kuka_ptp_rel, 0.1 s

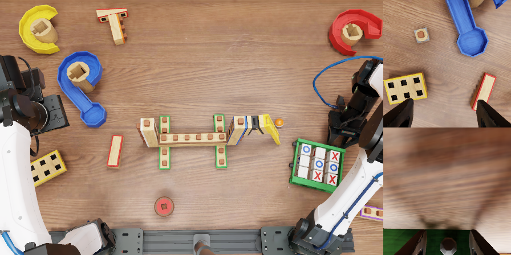R joints -25 131 89 -79 6 -10, 260 -390 18, -50 13 -86, -24 -97 0, 36. L joints 20 77 73 -68 1 2, 273 345 220, 30 8 -95, 30 -95 1, 53. Camera 26 42 910, 31 -2 -95, -1 -100 2

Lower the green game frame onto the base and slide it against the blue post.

R: PTP_REL {A1 -0.09, A2 -0.12, A3 -0.27, A4 0.14, A5 0.19, A6 0.08}
R: GRIP(0.0)
L: GRIP(53.5)
